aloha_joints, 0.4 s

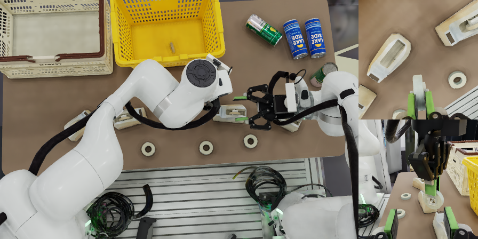R joints 4 -15 -13 -160 82 88 -145, 336 -183 216, 1 100 0, 100 -1 0, 59. L joints -69 7 17 -105 -1 112 -17, 366 -56 196, 1 1 -100, -54 -84 -1, 11. Camera 112 1 1420, 17 0 -99, -6 -100 -1
[-1.202, 0.114, 0.302, -1.838, -0.016, 1.960, -0.304, 0.13, 0.077, -0.266, -0.227, -2.791, 1.437, 1.543, -2.527, 0.67]

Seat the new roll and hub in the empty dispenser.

[-1.157, 0.143, 0.326, -1.924, -0.043, 2.074, 0.225, 0.00, 0.071, -0.266, -0.233, -2.789, 1.424, 1.536, -2.525, 0.67]
